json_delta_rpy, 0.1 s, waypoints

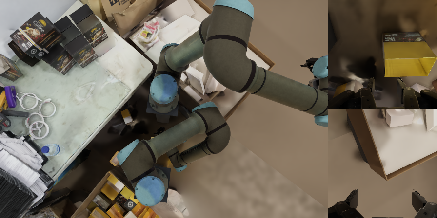R -612 -359 186, 13 -35 -93, 51 -78 36, 88. L 40 -39 -549, 58 4 -81, -5 100 2, 40. Camera -33 43 1172, 2 -17 -99, -99 -13 0

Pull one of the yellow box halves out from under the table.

{"right": {"position": {"x": 0.1, "y": 0.4, "z": -0.1}, "rotation": {"roll": 0.0, "pitch": 0.0, "yaw": -0.1}}, "left": {"position": {"x": 2.0, "y": 0.8, "z": -17.2}, "rotation": {"roll": -1.0, "pitch": 0.7, "yaw": 0.5}}}
